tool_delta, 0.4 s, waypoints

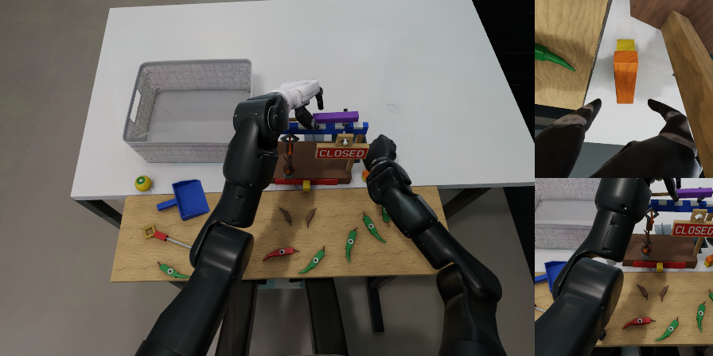R 264 806 440, 46 87 19, -37 0 93, 48, tips 2 82 169, 2 147 186, -10 96 122, -27 101 119, -48 106 117. L 82 595 446, 46 89 -3, 23 -9 97, 41, tips -5 96 166, -3 155 173, 7 109 114, 24 112 115, 42 111 114. Camera 862, -4 89 45, 100 4 0

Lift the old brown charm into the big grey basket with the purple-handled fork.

R500500500500500500497t500499500i500500500 L500499504501501500459t501509498i500490498
